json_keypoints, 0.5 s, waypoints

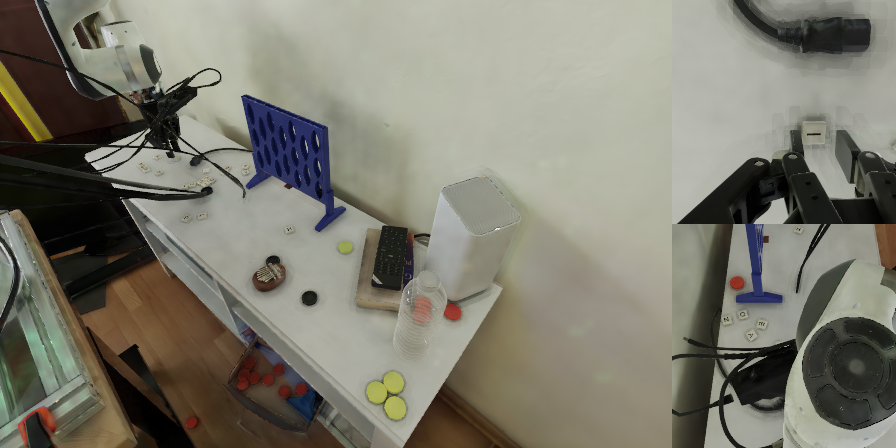R 467 417 29, 0 0 -100, -84 -54 0, 29. Camera 186 -575 569, 50 52 -69, 70 -71 -3
{"arm": {"points": [467.0, 416.7, 149.3, 487.3, 430.2, 29.3, 446.3, 403.7, 29.3]}}

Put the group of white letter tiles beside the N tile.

{"arm": {"points": [467.9, 417.7, 139.1, 488.0, 430.7, 19.1, 447.5, 404.5, 19.2]}}
